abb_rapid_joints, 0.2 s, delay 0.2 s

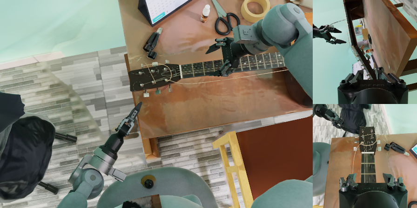R joints -32 29 -18 87 10 -14 -69, 435 -271 157, 5 50 -86, 99 -10 0, 70. L joints 82 -67 7 -78 93 2 -33, 370 -33 71, 71 -70 -6, 10 19 -98, 31. Camera 133 -38 1245, 19 -4 -98, -21 -98 0
T_ROB_R: MoveAbsJ [-32.3,29.4,-17.9,87.4,9.8,-14.2,-69.2], vmax, fine, tool0;
T_ROB_R: g_MoveTo 70.1;
T_ROB_L: MoveAbsJ [81.9,-67.5,7.3,-77.8,92.7,2.4,-33.1], vmax, fine, tool0;
T_ROB_L: g_MoveTo 30.6;

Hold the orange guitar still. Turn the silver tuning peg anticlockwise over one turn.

T_ROB_R: MoveAbsJ [-33.8,31.3,-19.2,84.4,8.7,-11.7,-66.8], vmax, fine, tool0;
T_ROB_R: g_MoveTo 69.5;
T_ROB_L: MoveAbsJ [78.9,-69.9,8.5,-73.2,96.1,4.9,-33.8], vmax, fine, tool0;
T_ROB_L: g_MoveTo 30.7;
